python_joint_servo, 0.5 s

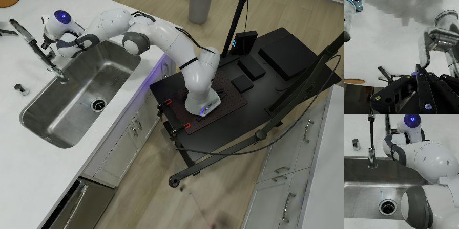R joints -54 57 11 -61 -11 163 -1, 649 -680 349, 52 -48 -70, 68 73 0, 0. Camera 414 448 1230, -21 -38 -90, -88 48 0
arm.servo_j([-0.945, 0.986, 0.200, -1.065, -0.196, 2.847, -0.010])
arm.gripper.move(0.000)

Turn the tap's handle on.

arm.servo_j([-0.940, 0.824, 0.154, -1.378, -0.207, 3.009, 0.048])
